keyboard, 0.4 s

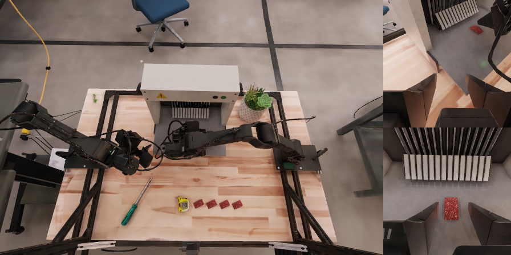R 11 817 360, 0 64 76, 100 1 -1, 42. L -195 796 285, 50 65 57, 75 0 -66, 42. Camera 932, 1 91 41, 100 -1 0

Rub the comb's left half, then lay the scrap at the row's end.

R> f10 w3
